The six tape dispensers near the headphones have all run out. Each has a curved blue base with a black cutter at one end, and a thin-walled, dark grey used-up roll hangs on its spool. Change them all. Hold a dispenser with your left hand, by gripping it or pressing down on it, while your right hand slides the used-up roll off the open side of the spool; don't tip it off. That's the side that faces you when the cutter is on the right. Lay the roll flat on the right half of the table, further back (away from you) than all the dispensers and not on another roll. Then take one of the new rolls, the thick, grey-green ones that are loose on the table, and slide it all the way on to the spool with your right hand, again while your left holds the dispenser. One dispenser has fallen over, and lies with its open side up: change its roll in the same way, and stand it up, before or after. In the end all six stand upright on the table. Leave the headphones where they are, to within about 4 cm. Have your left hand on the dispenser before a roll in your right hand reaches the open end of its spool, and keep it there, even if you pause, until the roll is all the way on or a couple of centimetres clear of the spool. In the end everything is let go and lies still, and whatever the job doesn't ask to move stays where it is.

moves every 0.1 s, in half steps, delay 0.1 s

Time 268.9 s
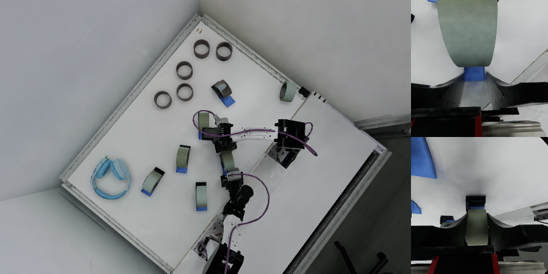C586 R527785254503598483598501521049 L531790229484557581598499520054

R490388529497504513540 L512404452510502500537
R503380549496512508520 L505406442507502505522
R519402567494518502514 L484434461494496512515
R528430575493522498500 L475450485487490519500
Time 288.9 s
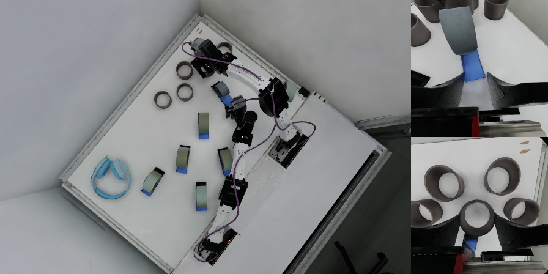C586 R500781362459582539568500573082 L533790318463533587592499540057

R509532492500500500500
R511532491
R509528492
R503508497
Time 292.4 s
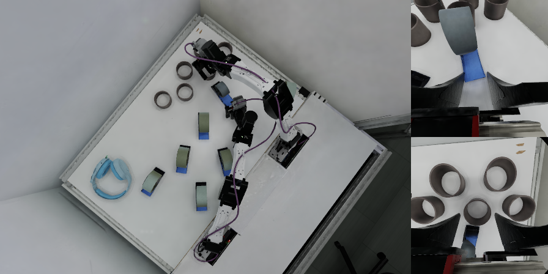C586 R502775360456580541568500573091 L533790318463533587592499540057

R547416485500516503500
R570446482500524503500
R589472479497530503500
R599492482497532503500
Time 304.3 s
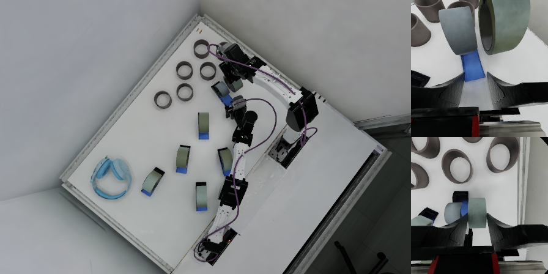C586 R532767345474590534579500561048 L533790318463533587592499540056

R496494498
R500496497
hold
R504502499
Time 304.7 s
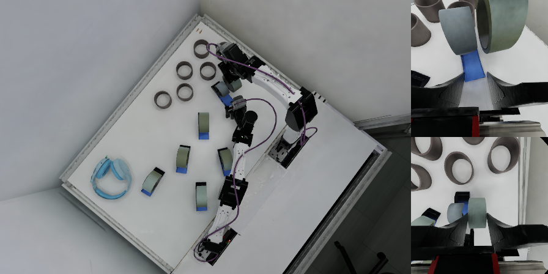C586 R531766345474590534580500560048 L533790318463533587592499540056

hold
hold
hold
hold
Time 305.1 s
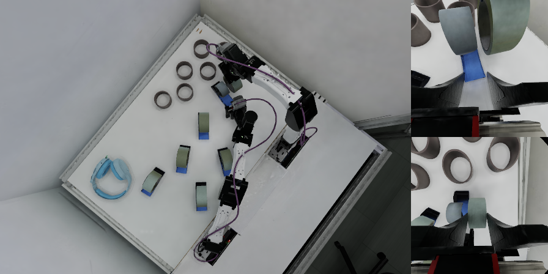C586 R532767345475591534580500559048 L533790318463533587592499540056

hold
R491498495
R487498490
R483498485
R487500490
R491500492
R491500492
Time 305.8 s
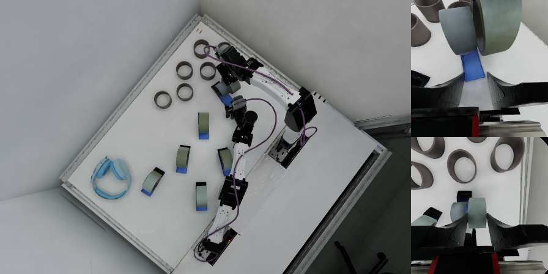C586 R529766343475591534580500560048 L533790318463533587592499540056

R490500490
R487500487
R492502491
R496502495
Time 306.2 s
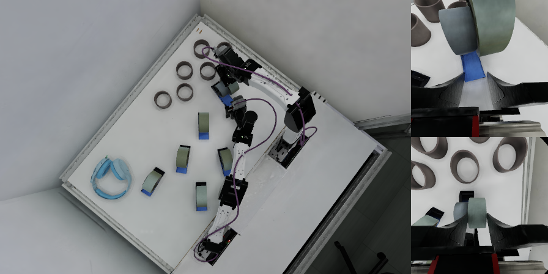C586 R527766342475591534580500560048 L533790318463533587592499540056

hold
hold
hold
R488502492
R477504485
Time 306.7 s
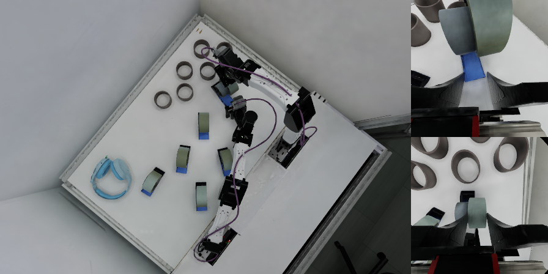C586 R527766341475591534580500560048 L533790318463533587592499540056

R471506480
R479506484
R486504489
R488502494
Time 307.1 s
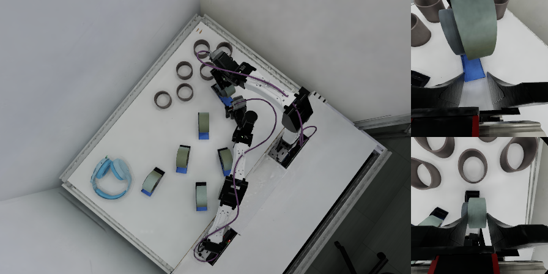C586 R523767338475591533579500561048 L533790318463533587592499540056

R487502493
R482502491
R484502490
R484502490
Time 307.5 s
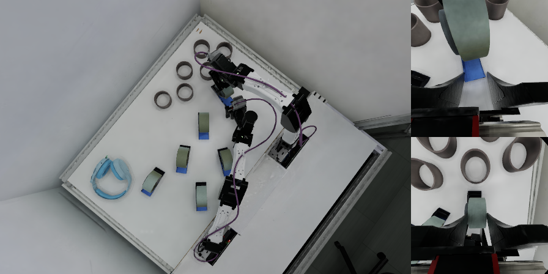C586 R521768337475591534580500560048 L533790318463533587592499540056

R491502495
R496500498
hold
hold
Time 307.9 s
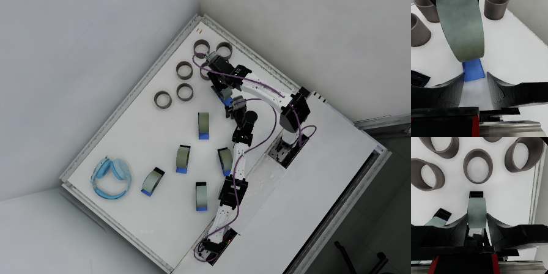C586 R520768336476591534580499560048 L533790318463533587592499540056

hold
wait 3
R504456489504500505526 L503474495503500500515
R512412480508500509526 L508446488507500499515
R517384476508498509530 L513420481510500500515
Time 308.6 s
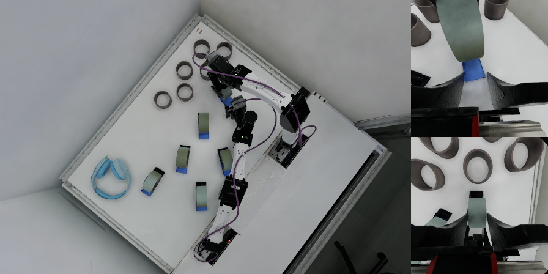C586 R519767336476591534580499560060 L533790317463534586592499540063

R523368474506500508509 L516384482516500497500
R519390485501500502505 L520366474519498498500
R518434488492500491500 L529366463519498498500
R521480488490500485500 L529376463516500497509
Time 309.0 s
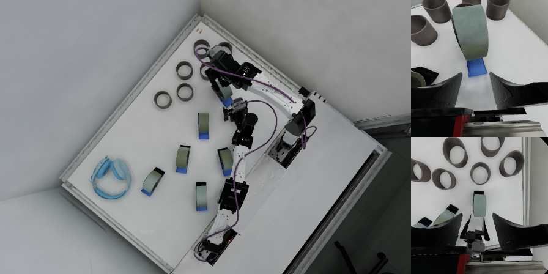C586 R518748335469587539580502560079 L532784313462534586592500540071

R523512487489500483500 L530388473516500497509
R524530485489500483500 L520400484515500496507
R521522488493500488500 L509416485512498496500
R515514493495500494500 L507434487509498498500
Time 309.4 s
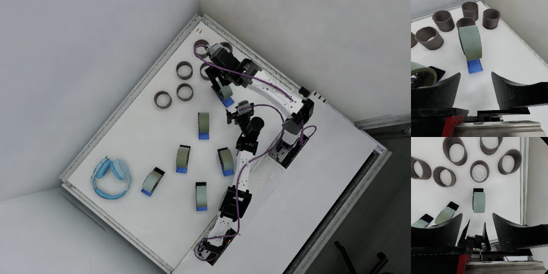C586 R520746334473589536580500560079 L536773309464531588592498539079

R512512496496500495500 L503452495503498497500
R509512498 L501464502502496499500
R507510497 L501470507499496498500
R506510498 L502464512
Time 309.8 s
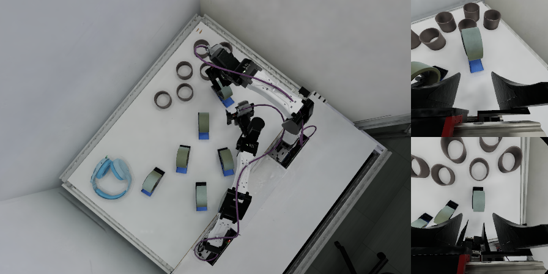C586 R520746333474590535580500560079 L535771308463533587592499539080

R506508498 L502478509502498499500
R504506499 L504504502
L504518499
L506514501
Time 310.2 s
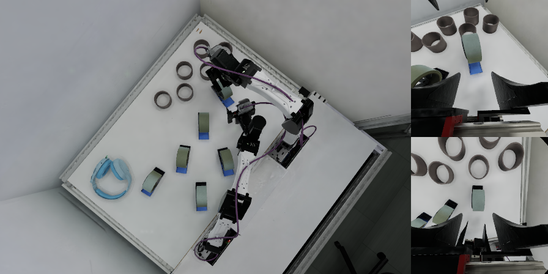C586 R521748333475591534580500560079 L536767309463533587592499539080

L504512502
L504512502
L504510502
L506510501
L506510501
L504508502
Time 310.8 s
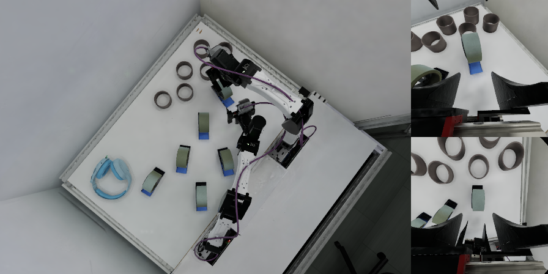C586 R521748333475591534580499560079 L536768309463533587592499539080

L501504502
hold
L500492503
L500492503
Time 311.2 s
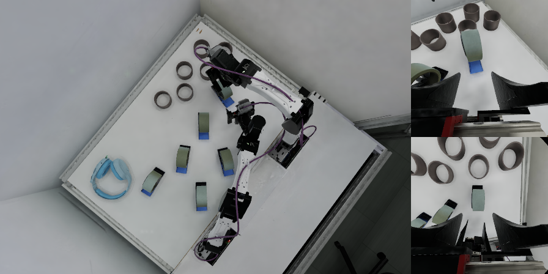C586 R521748333475591534580499560079 L536770309462534586592500540080

L501492502
L501494502
L500496500
hold
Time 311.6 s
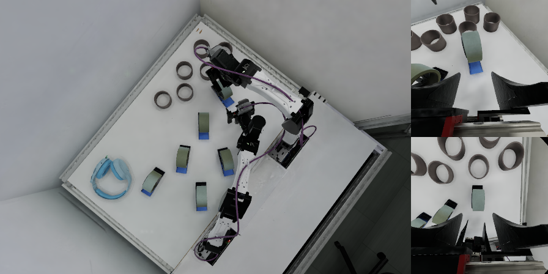C586 R521748333475591534580499560079 L535769310462533587591499540080

hold
hold
hold
hold
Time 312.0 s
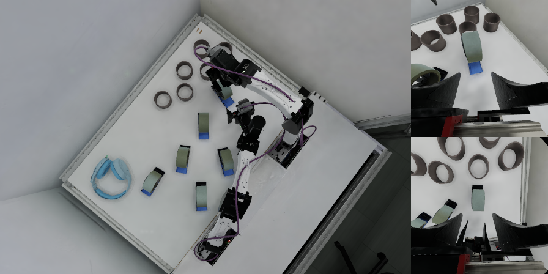C586 R521748333475591534580499560079 L536769310462532587591499540080

hold
hold
hold
hold
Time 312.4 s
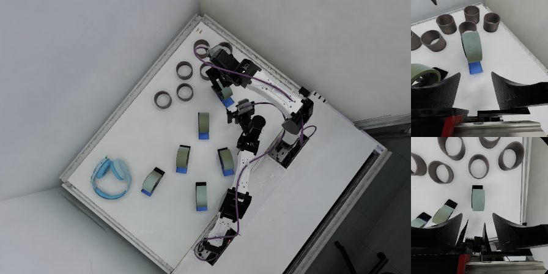C586 R521748333475591534580500560079 L536769310462532587591499540080

hold
hold
hold
hold
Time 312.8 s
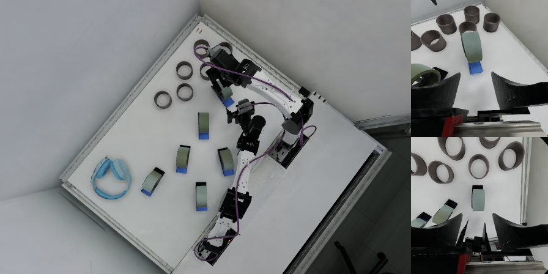C586 R521748333475591534580500560079 L536769310462532587591499540080

done
